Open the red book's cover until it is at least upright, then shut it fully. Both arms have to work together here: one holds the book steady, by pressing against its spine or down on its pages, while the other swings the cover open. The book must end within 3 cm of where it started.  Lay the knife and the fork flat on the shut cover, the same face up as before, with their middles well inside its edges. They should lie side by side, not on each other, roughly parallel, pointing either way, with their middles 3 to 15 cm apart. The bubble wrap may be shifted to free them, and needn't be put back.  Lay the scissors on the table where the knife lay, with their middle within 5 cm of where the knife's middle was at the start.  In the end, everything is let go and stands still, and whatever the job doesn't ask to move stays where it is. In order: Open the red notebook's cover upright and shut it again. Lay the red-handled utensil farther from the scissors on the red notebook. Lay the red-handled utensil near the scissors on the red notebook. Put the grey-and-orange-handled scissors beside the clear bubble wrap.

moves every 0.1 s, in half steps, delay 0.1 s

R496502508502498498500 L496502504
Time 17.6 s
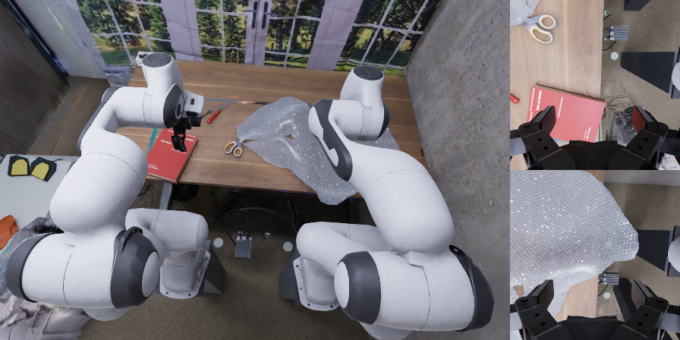C561 R566702378502600497495497400085e556616262 L440701387500600500494500400085e431616269

R491504518504496496500 L492506508498498498500
R482510537506490492500 L483512517494496496492
R476514551507488488500 L477516525490496494492
R473516559509486486500 L475516529490496494491
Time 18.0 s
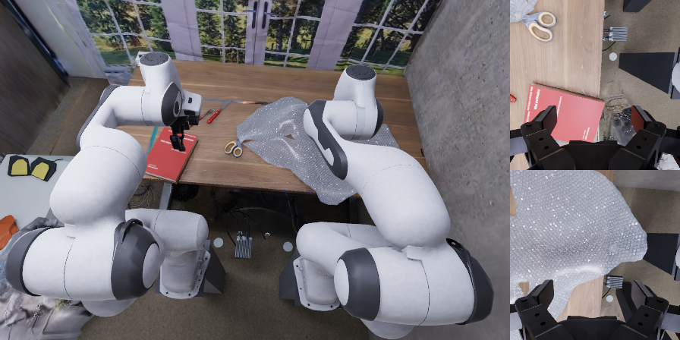C561 R562703385507600502501502400085e556614266 L437703390502600496497496400077e431614274

R471516559509486486500 L477516529492496494500
R467514556509484488500 L477518527492496492494
R463514556510484490500 L477520525492496492500
R461514554510484492500 L475522527492496490494
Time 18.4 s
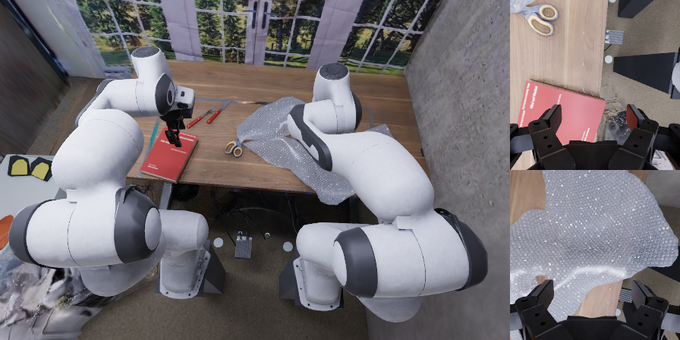C561 R555706396515598511513509401085e555611275 L432707395507599489500489401070e431611286

R460516552510484494500 L477520527494496490500
R456516550510484494500 L475522525494496490493
R454516548510484494500 L477524523494496490500
R450516544510484496500 L477524523496496490494
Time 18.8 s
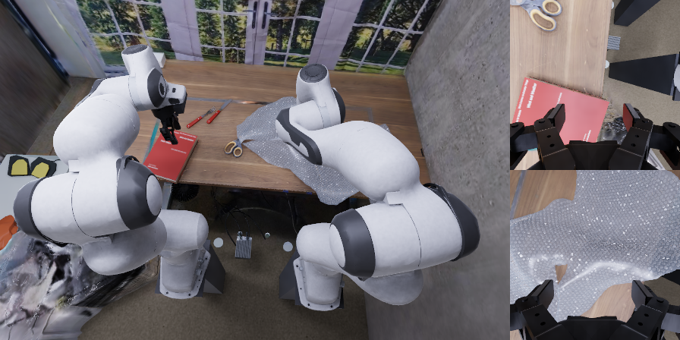C561 R547709405517597519525514404085e555609283 L427711399513598485502485401063e431609295

R450516542510484498500 L475524523495496488500
R450516540508484498500 L475526521495496488493
R448518541508484498500 L477526521495496488500
R446518541508484498500 L479526521495496488493
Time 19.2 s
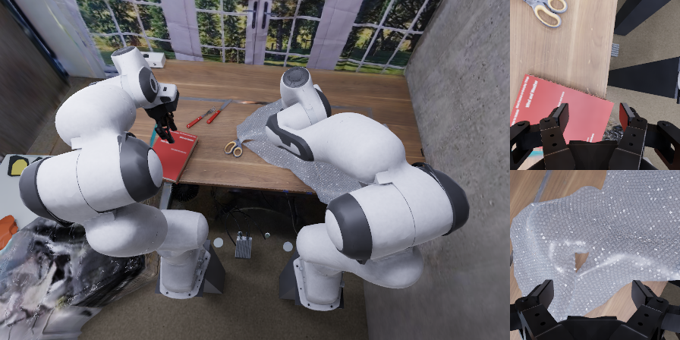C561 R537712414516595527537520409085e553608291 L422717403521596482504481402056e429608306

R446518537508482500500 L477524521497496486500
R441518531508482502500 L475526521497496486493
R441518529508484502500 L475526519499494486500
R441520527506484502500 L477526519499494486494
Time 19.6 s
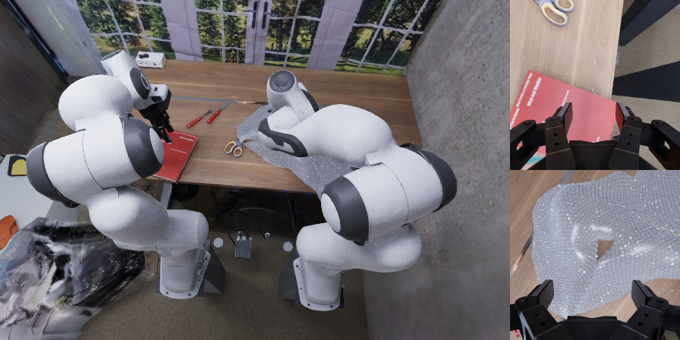C561 R525716421512593535548525416085e552608299 L417722407530594481505479402048e428609316

R439520527506482502500 L477526519499496486500
R439518525506482504500 L475528519499496486492
R439520521506484504500 L475526519499494486500
R437522517506484506500 L475526517501494486493
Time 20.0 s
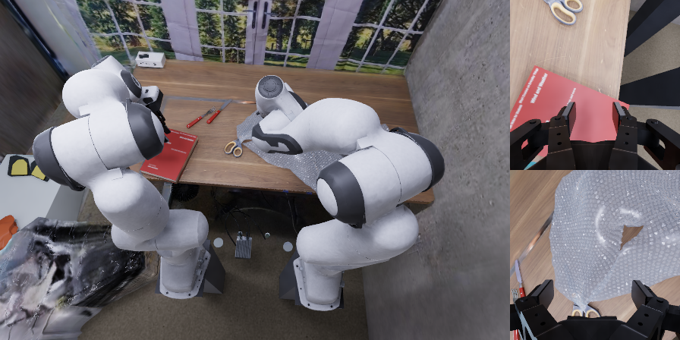C561 R510720426504591540559530425085e551609309 L412729411541590483508478403039e426611326

R435522515504484506500 L475526517503494486500
R437522513504484508500 L475526517503494484493
R437520515504484506500 L473528517503494484500
R436522511504482508500 L473526517503494484494
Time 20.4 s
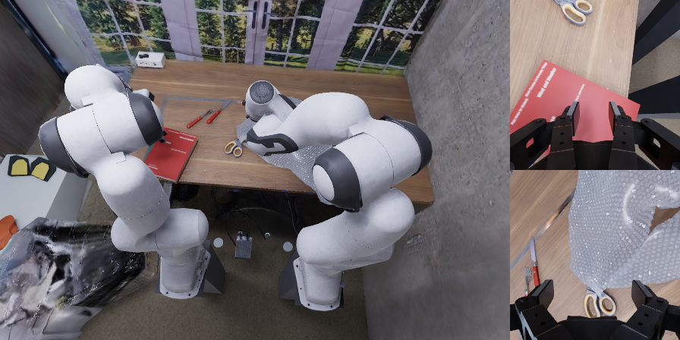C561 R497724429494590544566536434085e550611317 L406735414551585487510479403031e424614335

R436524509504484508500 L475526517505492486500
R436524505504484508500 L475524515507492484493
R436526501502484508500 L471524515507492484500
R434526499502484510500 L471524515505492484493
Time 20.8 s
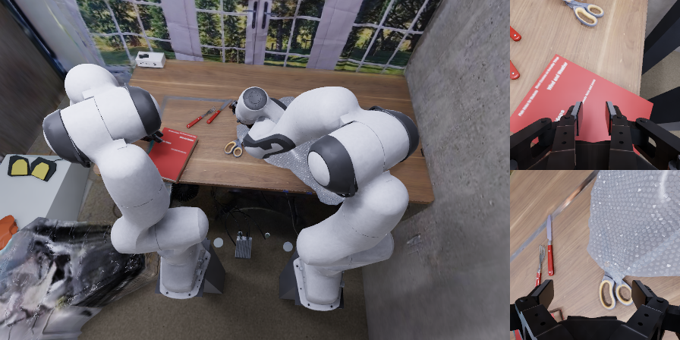C561 R483729429484588545572542444085e548614326 L401740416561579493514482403024e420618343

R438524499502484510500 L471524517507492486500
R438526499502484510500 L471522517509490486493
R438526499502484510500 L469522516509490486500
R438528495502486510500 L469522514509490484494
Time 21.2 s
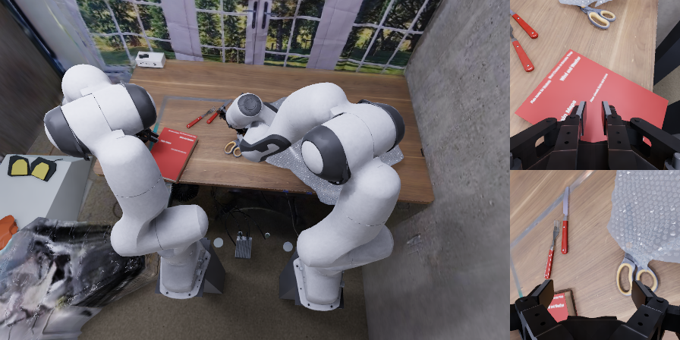C561 R472733428474586544574547452085e546617333 L395744419567574501518485403017e415623349

R439528491501486512500 L469522516509490484500
R437528487501486512500 L467520516511490485494
R441528489501484512500 L467520516511490485500
R441530487501484512500 L467518514511488487493
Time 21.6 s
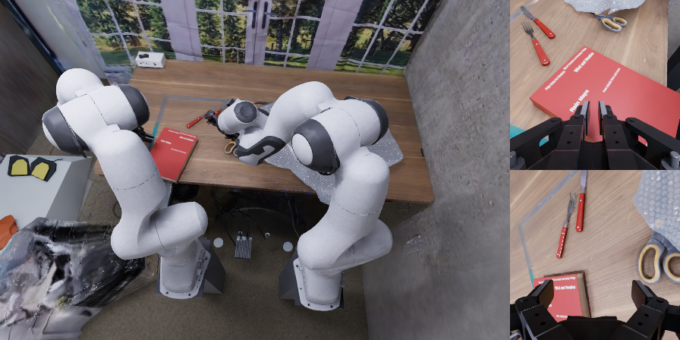C561 R459739426462583541575554461085e543623340 L388749421575566511524489404010e409628354

R441530485499486512500 L465518512513488487500
R441532485499486512500 L465514512513488487494
R439530483499486512500 L465514512513488487500
R443530479499486514500 L467520514511488489500
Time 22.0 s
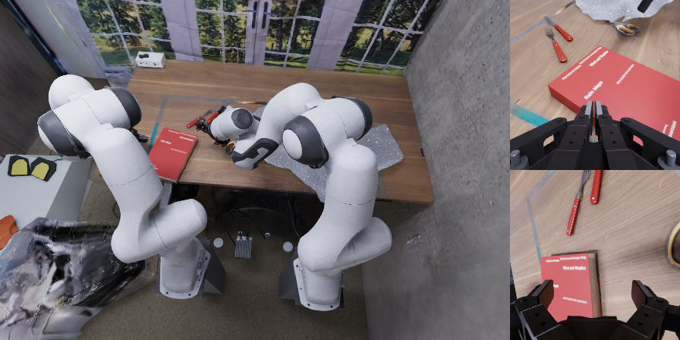C561 R445745421449579535573561469085e538630349 L380753424579556525533496406002e401635356

R447532477499486514500 L471520511511490489500
R449532474499486514500 L482526507508494492500
R453530480499488512500 L490528504504498496500
R465520488498490510500 L498522504
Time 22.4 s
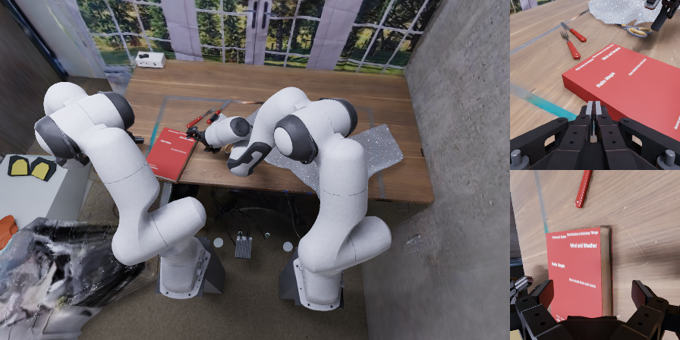C561 R435751417440574529570567474085e535637354 L376757424580551532538499407002e396639358

R473516489498492508500 L500518506
R480512491498494506500 L500516502
R479514489498494506500 L502520500
R482510491500496504500 L500516502
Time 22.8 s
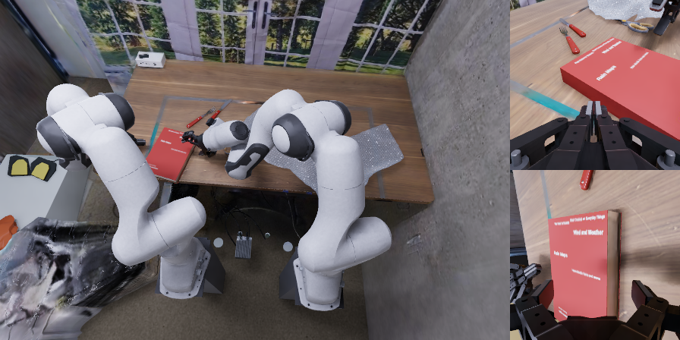C561 R430754414434571525567570477085e534642359 L376761425580550532538499407002e395642359

R486508495500496504500 L500510504
R490506496 L498508504
R490508496498498502500 L500508502
R490510496500498502500 L500510502
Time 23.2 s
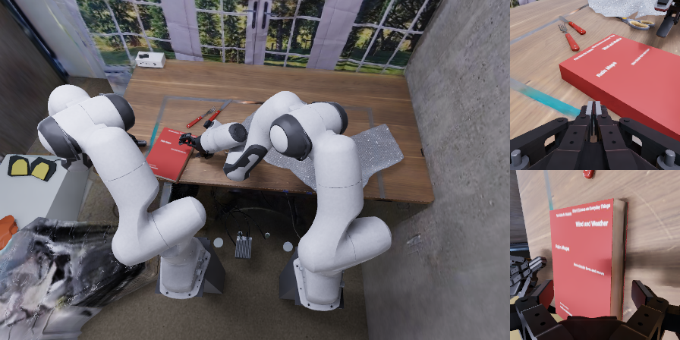C561 R427755413432570523566572478085e533645360 L376763425580550532538499407002e394643360

R488510493500496504500 L500510502
R490506494e507514512 L500508502
R496504500e511510511 L498504502
hold
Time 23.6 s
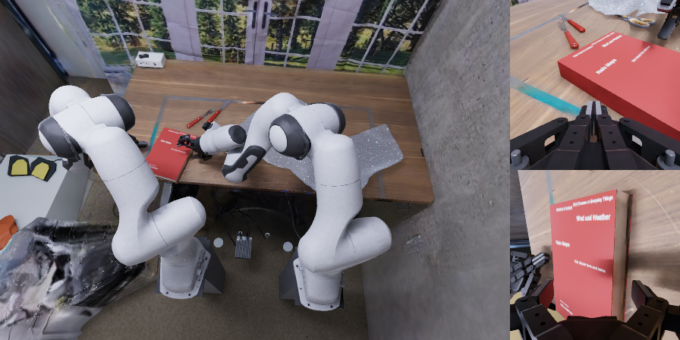C561 R425757412430568522565573479085e533647361 L377764425580550532538499407002e394644360

hold
hold
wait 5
R486512507 L506504502
R475522515 L510506502
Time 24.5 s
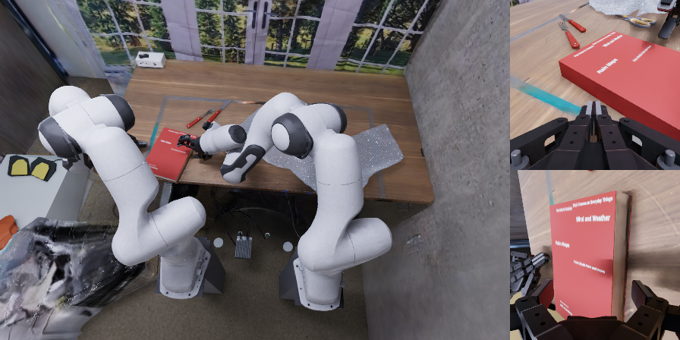C561 R425757412431569522565573479085e533649363 L377764425580550532538499407002e394644361

R471528515 L514510499
R477524511 L512512495
R484508507 L510508496
R484498507 L508504498
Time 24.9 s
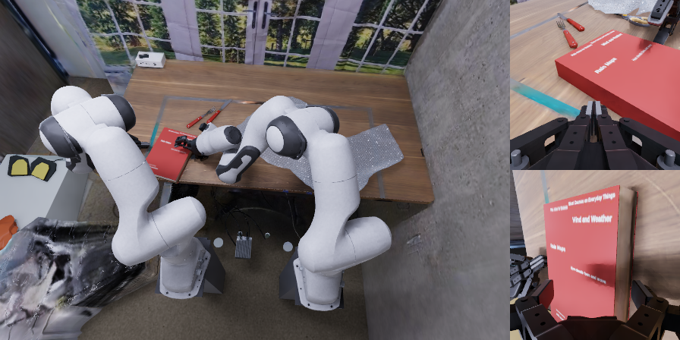C561 R420762414430568522565573479085e531653364 L379767425580550532538499407002e394644361

R488488507 L508500498
R488486505 L508500498
R488482505 L506498498
R488478505 L506498498
